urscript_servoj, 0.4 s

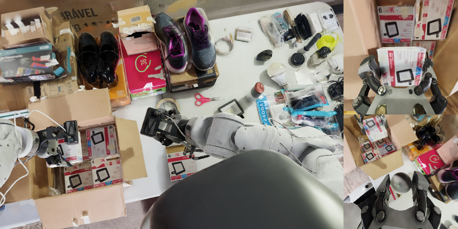R joints -55 -57 46 -133 -55 12 73, 378 -7 300, 56 55 -62, 75 -65 10, 57. L joints -27 -58 68 -69 53 -46 33, 457 279 177, -9 -40 -91, -97 24 -1, 114. Camera 184 26 1061, 25 -12 -96, -42 -91 0
servoj([-0.9588, -0.9879, 0.8059, -2.3280, -0.9674, 0.2152, 1.2746]) # right
rq_move(135) # right
servoj([-0.4676, -1.0057, 1.1826, -1.1988, 0.9310, -0.8075, 0.5706]) # left
rq_move(14) # left

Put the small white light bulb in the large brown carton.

rq_move(143) # right
servoj([-0.2736, -1.0870, 1.1989, -1.0468, 0.9001, -0.7163, 0.6159]) # left
rq_move(22) # left
